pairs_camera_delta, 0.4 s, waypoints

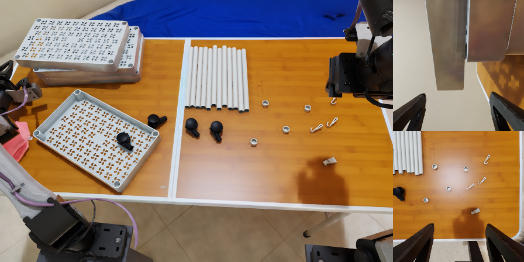R 283 -81 521, 7 10 99, 99 6 -8, 56. L -555 -180 856, 11 -85 51, 8 52 85, 68. Camera 704, -5 -50 -87

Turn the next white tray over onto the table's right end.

R: position x=+0 y=+0 z=+0 grip=-1 | L: position x=+11 y=-37 z=+16 rotation rx=+1.1 ry=-0.7 rz=+0.5 grip=-1
